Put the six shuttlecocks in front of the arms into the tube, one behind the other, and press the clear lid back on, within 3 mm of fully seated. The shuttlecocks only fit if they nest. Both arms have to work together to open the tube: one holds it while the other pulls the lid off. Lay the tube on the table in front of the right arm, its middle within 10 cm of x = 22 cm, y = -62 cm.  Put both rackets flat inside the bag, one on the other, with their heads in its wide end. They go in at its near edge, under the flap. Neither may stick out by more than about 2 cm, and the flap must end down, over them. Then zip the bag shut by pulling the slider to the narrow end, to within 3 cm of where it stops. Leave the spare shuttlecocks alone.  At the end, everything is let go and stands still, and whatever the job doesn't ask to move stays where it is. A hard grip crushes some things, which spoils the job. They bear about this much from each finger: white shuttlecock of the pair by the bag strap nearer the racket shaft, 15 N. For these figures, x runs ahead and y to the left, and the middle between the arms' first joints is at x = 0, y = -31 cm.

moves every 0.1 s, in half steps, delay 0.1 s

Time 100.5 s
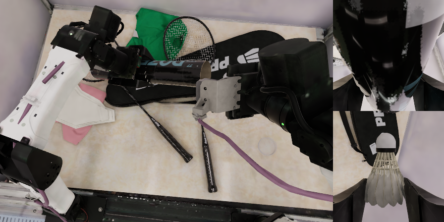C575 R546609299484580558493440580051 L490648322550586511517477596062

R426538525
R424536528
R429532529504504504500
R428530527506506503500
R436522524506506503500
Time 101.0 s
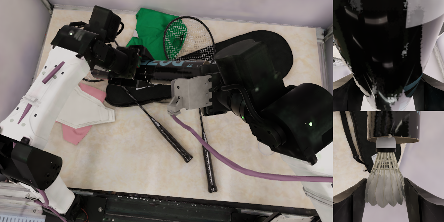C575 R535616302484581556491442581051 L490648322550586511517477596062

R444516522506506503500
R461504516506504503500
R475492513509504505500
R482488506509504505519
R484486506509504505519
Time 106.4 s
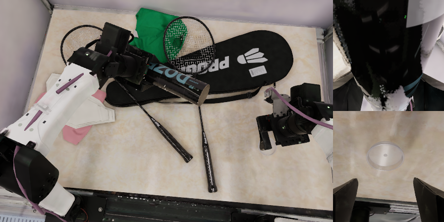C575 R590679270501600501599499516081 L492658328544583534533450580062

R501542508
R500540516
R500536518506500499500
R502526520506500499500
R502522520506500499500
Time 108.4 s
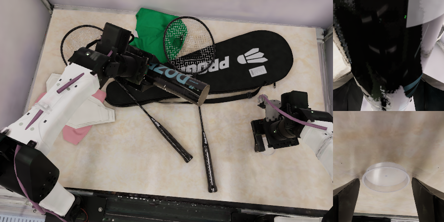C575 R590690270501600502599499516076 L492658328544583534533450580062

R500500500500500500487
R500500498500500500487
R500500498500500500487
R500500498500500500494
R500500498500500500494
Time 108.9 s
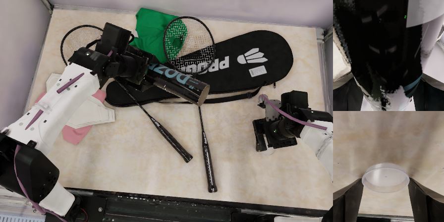C575 R590690270501600502599499516064 L492658328544583534533450580062

R500500498500500500494
R500500498500500500504
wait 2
R500480498
R500460498
R494420501504500504500
R490382505511500505500
R472362521532500515500
R456362524545500524500
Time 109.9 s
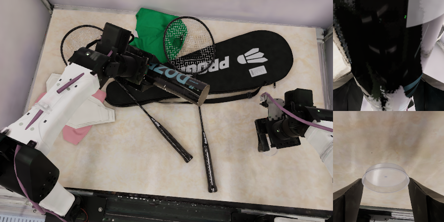C575 R590683271500600504599500516065 L492658328544583534533450580062

R432384523558496536500
R419398530569494543500
R407412537575488551500
R404414548582482552500
R402408562586474554500
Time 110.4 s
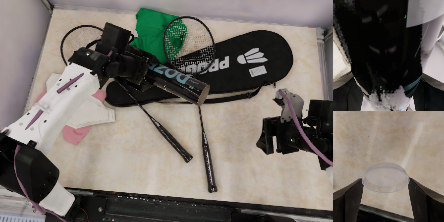C575 R578664273480590538597513520065 L492658328544583534533450580062

R400400570590468553500
R401392572591462551500
R398384570593456549500
R396376569595448545500
R394368565598442541500
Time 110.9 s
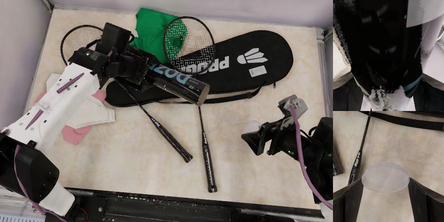C575 R563655280450556566586527543065 L492658328544583534533450580062

R393366559598438535500
R397366552595436529500
R404382548585444522500
R410394541574452517500
R419418534557466510500
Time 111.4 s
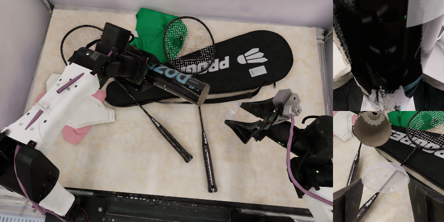C575 R546642290422514561562517576065 L492658328544583534533450580062

R427438533543478506500
R441450532533490505500
R451454535526496503500
R471452533524502504500
R487452529522504502500
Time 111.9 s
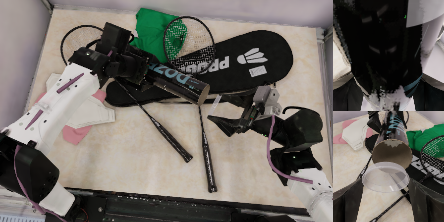C575 R533640293413504550550508586065 L492658328544583534533450580062

R494452525520506502500
R496454522518504502500
R496456520516504502500
R496456519516504502500
R496462517514504503500
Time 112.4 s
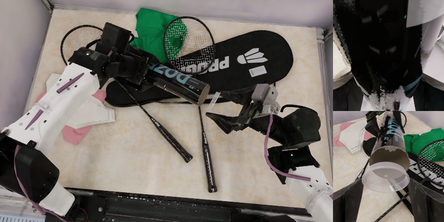C575 R533638295414502551551505586065 L492658328544583534533450580062

R497478508508502501500
R498490504
hold
hold
hold
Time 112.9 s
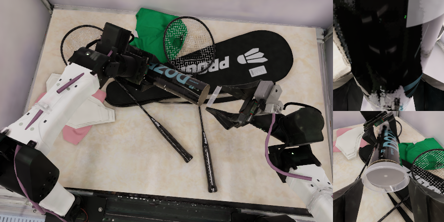C575 R532634297415498552552500585065 L492658328544583534533450580062

R500504498
R500504498
R500504498
R500504498
R500504498
R500504498
R500504498
R494506501
R490508501
R484508504
R485510508
R487510511
R489506513
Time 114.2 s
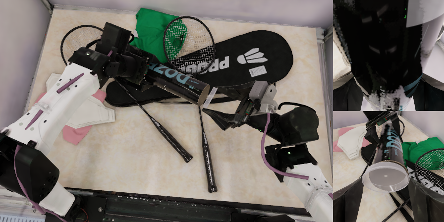C575 R530635297414499551551502586065 L492658328544583534533450580062

R491502513
R491498513506502501500
R495494511508502501500
R499490510508502501500
R501492508508502501500
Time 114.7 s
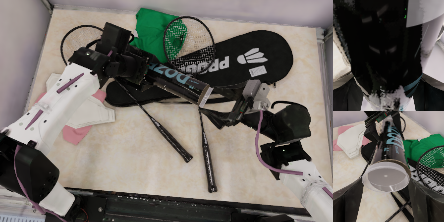C575 R528638298414501551551503586065 L492658328544583534533450580062

R503496506508502501500
R502500504508502501500
R502506504506502501500
R504512502
R504518500
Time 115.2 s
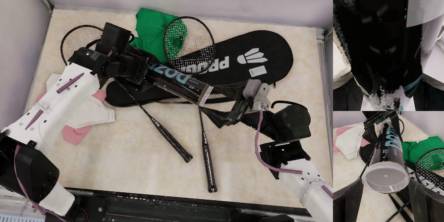C575 R528637299414499552552501586065 L492658328544583534533450580062

R504518498
R506514497
R504510498
R504510498
R502510500498502496500
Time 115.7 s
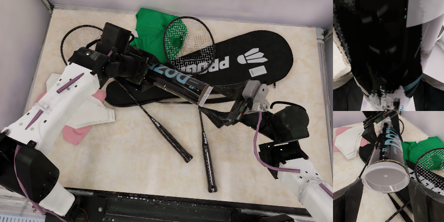C575 R528638299414499552552501586065 L492658328544583534533450580062

R498512502495502490500
R494510505492502485500
R492506505492500483500
R490498505492500481500
R490500503492500479500
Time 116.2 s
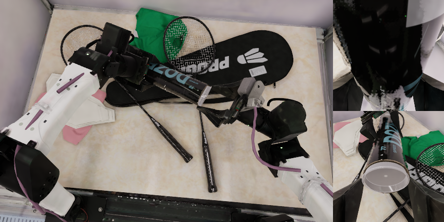C575 R527640300415505552552503585065 L492658328544583534533450580062

R488498503492500479500
R484498502494498478500 L502498498
R484496502494498478500 L506498495
R484496502496496480500 L507498493
R486496499499496486500 L509498493
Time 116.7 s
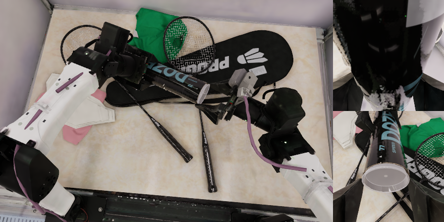C575 R526641301417518553554504584065 L491658329543583535532450580062

R488496497501496490500 L509498493
R490496497503494494500 L507498493
R494496499504496496500 L504498496
R494496499506496497500 L504498496
R494494499506496497500 L504498496
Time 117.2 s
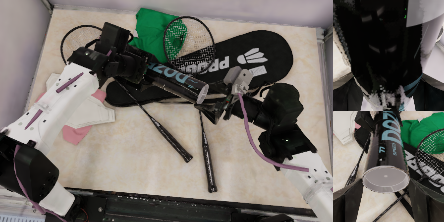C575 R525641301418523552554503584065 L492658328543583534533450580062

R494496499504496498500 L504498496
R494496499 L504498498
R494494499 L504498498
R494496499 L504498496
R494496501 L504498498
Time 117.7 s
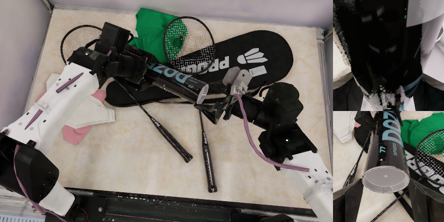C575 R525641301418524552553501585065 L492658328543583534533450580062

R494494501 L504498498
R494496499 L504498498
R494496499502498502520 L504498498
R496496500502498502520 L504500498
R496496500502498502516
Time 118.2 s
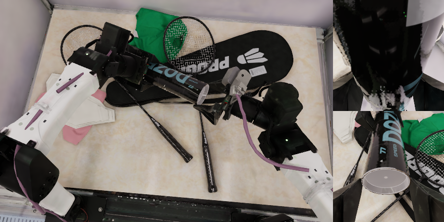C575 R524640301417524551552501585075 L493658327545583533533450580062

R511496507 L481504512500494504490
R515496509 L470506521503490508490
R515498507 L470506521503490508490
R511498505 L472506519503490508490
R510500503 L479504514503494506490
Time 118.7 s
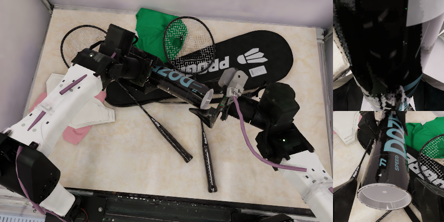C575 R523640301416523550551500586084 L495658326547582532534450579062

R504502500 L489504507
hold
hold
hold
hold
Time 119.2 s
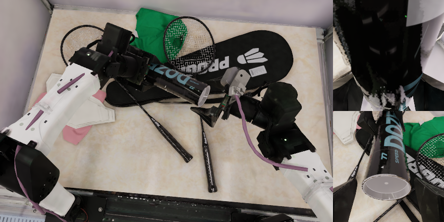C575 R523640301416522550552500586084 L493658327544583534533450580062

hold
R519498488
R536492476
R559488462494510503500 L508500517
R573488447486516503500 L513498535
R555502448473536511500 L529498568500500500490
R534516460460552518500 L539506591498498502490
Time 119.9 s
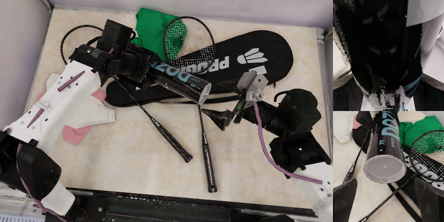C575 R532635298419520556557499582084 L494656331545582535533449579062

R516538474451568529500 L560514556497490506490
R507546487447580537500 L578516512495480513490
R510542497452588547500 L582514460495472515490
R517528506461596554500 L600498436499468514490
R523514514474598563500 L581496446501470510490
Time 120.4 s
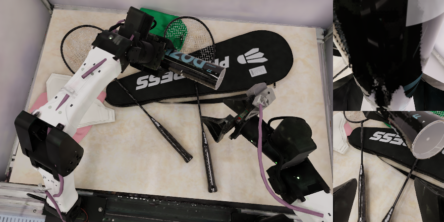C575 R533641291439525575579528555084 L506657338539584538531449580062

R528508515483600570500 L547492463503468510490
R530504515492598577500 L511490487503472506490
R532498515498596581500 L486490503503476506490
R534492515506594586500 L482486506504484504490
R534494515511592587500 L488486501504490502490
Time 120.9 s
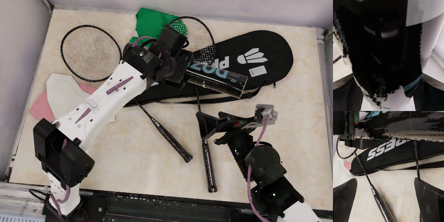C575 R532646290473519594579561510084 L517658331531585541526450583062

R535500511515588591500 L490486499502492500490
R537498506519586593500 L492484499502494500490
R535492507525580590500 L494486497
R531490509527576586500 L494490497
R509490527525564572500 L496496496
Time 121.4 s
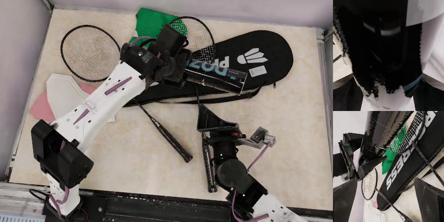C575 R532649291508509599542590488084 L516656331530585544523449583062

R482486546522552560500 L498502498
R456474567518536542500 L500508498
R441478570513524529500 L502508498
R451490555508516515500 L500508500
R462502542503512506500 L502506500
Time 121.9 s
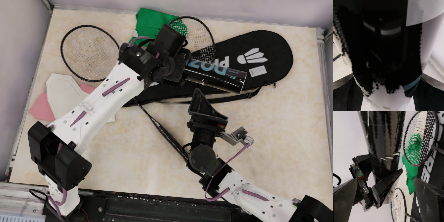C575 R524647303529504596512599492084 L515655331529585544522449583062

R484512520498510500500 L502506500
R497510506498508498500 L502506500
R506510499496508496500 L500506500
R506512497496506496500 L500506500
R506512497496506496500 L502504500
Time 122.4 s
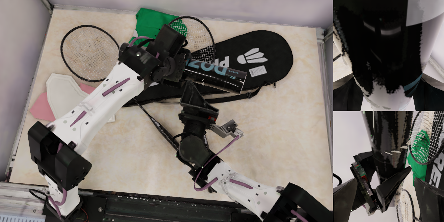C575 R520646307530503595509599494084 L515655331529585544522449583062

R506512497496506496500 L502504500
R506512497496506496500 L502504500
R504512498496504496500 L500504500
R500510498 L500504500
R498508498
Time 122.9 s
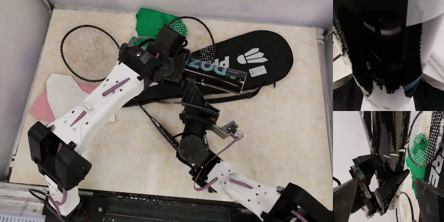C575 R521647307533504594509599493084 L515655331529585544522449583062

R496504498
R496502498
R496502498 L502504500
hold
hold
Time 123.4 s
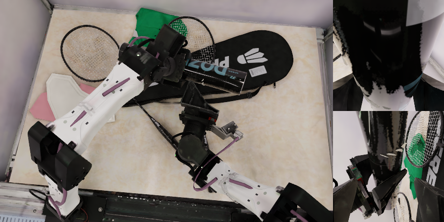C575 R521648307533505594510599491084 L515655331529585544522449583062

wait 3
R505498514
R511498529500498498500
R521500552
R529500571500498496500
R537502587
R531504589499496494500
R519504574499494494500
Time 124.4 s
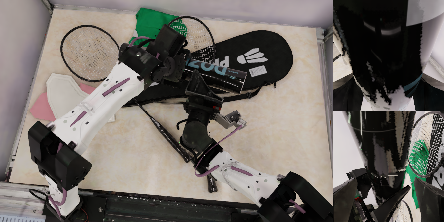C575 R525648317535504594509599492084 L515656331529585544522449583062

R514506559497494494500
R508504541497494494500
R507502531497496494500
R506500522497496494500
R510502515497498494500
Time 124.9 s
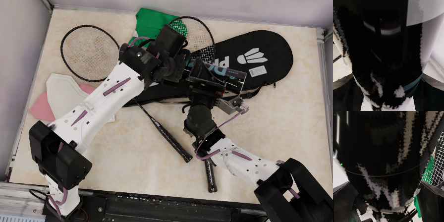C575 R526648326533504594510599492084 L515656331529585544522450583062

R509502511497498494460
R509502509499498494460
R509500509499498494460
R509496509500500498460
R509498507500500498460
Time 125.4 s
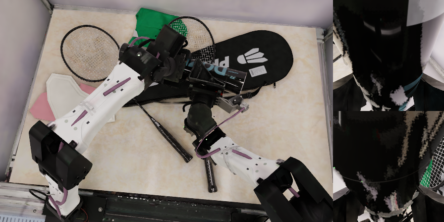C575 R526649326532505595511599491063 L515656331529585544522449583062

R509498505500500498460
R509498505
R508498503
R508498503
R508500501
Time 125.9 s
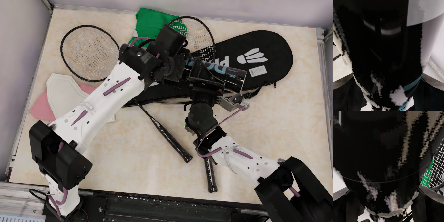C575 R526649327531504595512599492062 L515656331529585544521449584062

R508498501
R508500501
R506500501
R506498501
R506500501
R506500501
R506500501
R506500501
R506500501
R506500499
R504500500
R504500500
R504500500
R504500500 L498500498500502502526
R504500500 L498500498500502502526
R504500500 L498500498500502502525
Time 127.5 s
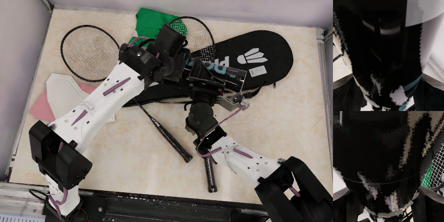C575 R528649327532505595513599491062 L515656331529585544524449583073

R487492495 L502494504499492494500
R473484491507494505490 L503494506499490494500
R477484492507494505490 L503494506499490492500
R479484494507494505490 L503494506499490494500
R479484494507494505490 L496476496499492494500
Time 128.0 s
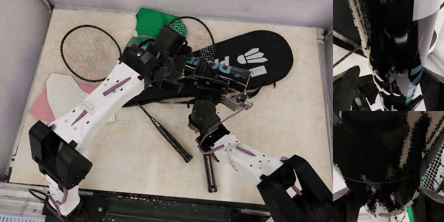C575 R531651328535506594514598488062 L515656330529586543526450582086

R481486496507494505490 L490458485500494496500
R486490497504496504490 L477424466
R494494499 L467390453
L467384453506498495500
L472394459506500495500
